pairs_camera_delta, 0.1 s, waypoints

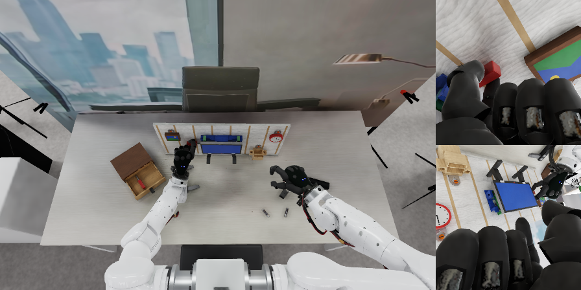R 209 127 1002, -85 21 49, 5 95 -32, 23, tips -18 -132 192, -8 -160 191, -19 -118 105, -9 -115 98, 5 -116 88. L -123 -8 1209, 34 -68 64, -7 -70 -71, 12, tips -11 145 196, -9 160 188, -13 122 113, 1 121 103, 13 122 91. Camera 1233, -2 -45 -89

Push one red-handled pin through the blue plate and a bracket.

R: position x=+0 y=+0 z=+0 rotation rx=+0.3 ry=+0.0 rz=-0.2 grip=+1 thumb thumb_x=+2 thumb_y=-1 thumb_z=-1 index index_x=+1 index_y=+2 index_z=-1 | L: position x=+10 y=+0 z=-1 rotation rx=-0.1 ry=-0.1 rz=+0.2 grip=-12 thumb thumb_x=-1 thumb_y=+0 thumb_z=+0 index index_x=+0 index_y=+0 index_z=+0 ring ring_x=+0 ring_y=+0 ring_z=+0 little little_x=+0 little_y=+0 little_z=+0
